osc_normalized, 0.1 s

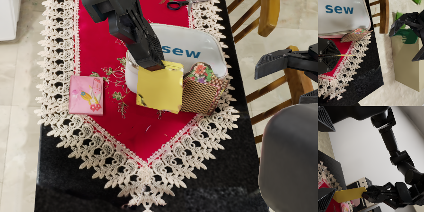R 353 -133 159, -37 93 -2, 84 32 -43, 99. L 413 50 148, -34 -56 -76, -92 37 14, 1. Camera 1 196 697, 50 -22 -84, -12 -98 18

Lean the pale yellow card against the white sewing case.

[0.000, 0.000, 0.000, 0.000, 0.000, 0.000, -0.90, 0.013, -0.002, -0.006, 0.021, 0.013, 0.014, 1.00]
